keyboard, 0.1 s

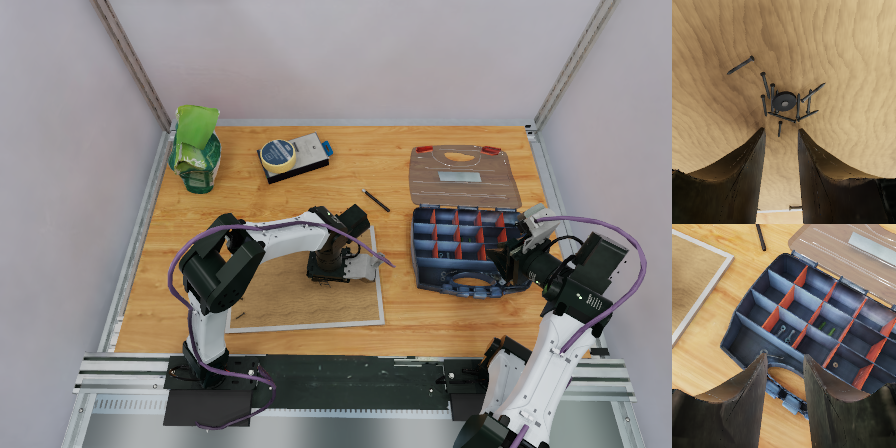R 310 744 360, -45 40 80, 87 -1 50, 29. L -64 945 392, 2 100 -1, -13 -1 -99, 22. Camera 969, -2 87 49, 100 2 0

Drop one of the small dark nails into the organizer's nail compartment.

L> a1 f2 s1 x1
